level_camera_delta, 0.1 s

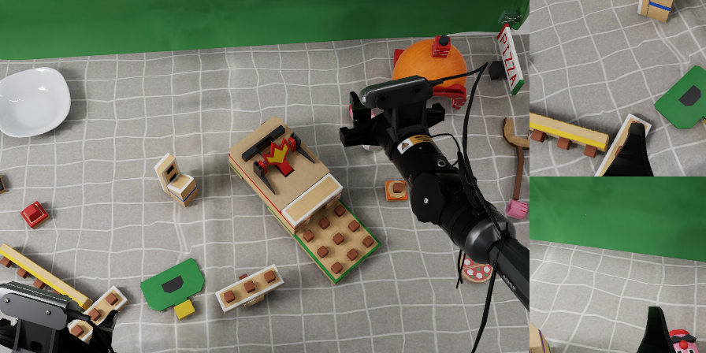R 154 780 446, -26 44 86, 96 2 28, 46. L -218 760 134, 19 72 67, 96 0 -27, 57. Camera 929, 0 92 38, 100 0 0

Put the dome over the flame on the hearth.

R526507518505510500499 L500500500500500500501
